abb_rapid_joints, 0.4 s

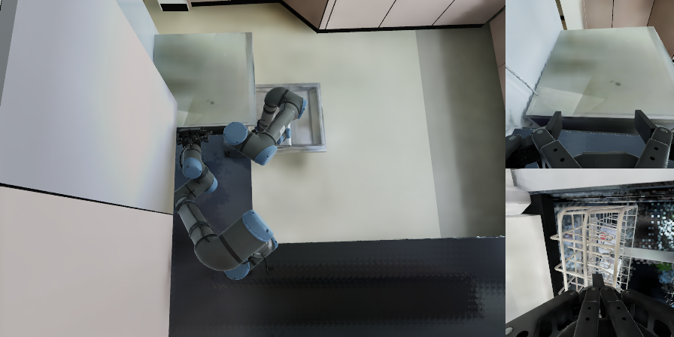R joints -214 -206 -78 -33 147 123, -59 -560 272, 92 -13 -36, 37 1 93, 0. L joints -142 -100 -121 0 68 24, 200 -323 1075, 13 -77 -62, -99 -10 -9, 87. Camera -76 141 2418, 0 -20 -98, -100 2 0
T_ROB_R: MoveAbsJ [-213.8,-206.4,-78.0,-33.1,147.1,123.1], vmax, fine, tool0;
T_ROB_R: g_MoveTo 0.1;
T_ROB_L: MoveAbsJ [-141.8,-100.3,-121.5,-0.3,68.2,24.2], vmax, fine, tool0;
T_ROB_L: g_MoveTo 87.0;

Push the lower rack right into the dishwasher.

T_ROB_R: MoveAbsJ [-212.5,-207.4,-78.5,-31.1,148.8,124.4], vmax, fine, tool0;
T_ROB_L: g_MoveTo 87.1;
